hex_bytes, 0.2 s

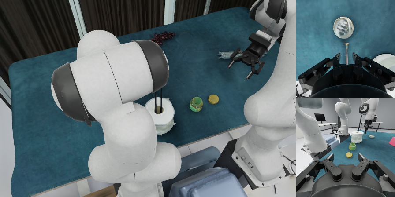R 402 935 755, -64 35 -68, -73 1 69, 85. L -161 990 573, -2 100 -3, 93 3 36, 43. Camera 1055, 0 84 55, 100 0 0

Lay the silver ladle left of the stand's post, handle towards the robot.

8008008008008008000008017FB7057FB8017FB7FA
